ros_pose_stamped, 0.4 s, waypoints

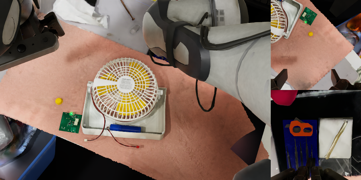R 602 40 20, -1 0 -100, -16 -99 0, 4. L 419 345 146, 1 0 -100, -68 73 0, 88. Camera 153 48 867, 34 8 -94, 32 -95 4
right_pose: {position: {x: 0.6018, y: 0.0400, z: 0.0203}, orientation: {x: 0.997, y: -0.079, z: -0.003, w: 0.000}}
right_gripper: {position: 0.0044}
left_pose: {position: {x: 0.4187, y: 0.3445, z: 0.1459}, orientation: {x: -0.364, y: 0.931, z: -0.001, w: 0.005}}
left_gripper: {position: 0.0878}

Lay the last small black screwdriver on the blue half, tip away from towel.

right_pose: {position: {x: 0.6003, y: 0.0386, z: 0.0225}, orientation: {x: 0.997, y: -0.080, z: -0.003, w: 0.001}}
right_gripper: {position: 0.0000}
left_pose: {position: {x: 0.4190, y: 0.3441, z: 0.1445}, orientation: {x: -0.364, y: 0.931, z: -0.002, w: 0.003}}
left_gripper: {position: 0.0876}
